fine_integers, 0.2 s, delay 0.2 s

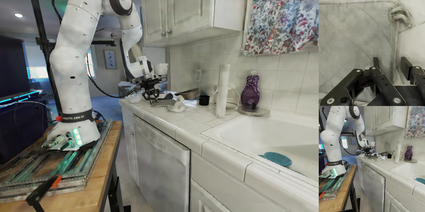R 367 432 17, 22 0 -98, -98 0 -22, 41. Camera 270 -620 289, 13 95 -28, 99 -15 -5
36704,43246,1670,-21064,21059,-2301,4124

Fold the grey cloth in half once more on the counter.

36704,43246,1670,-21064,21059,-2301,7
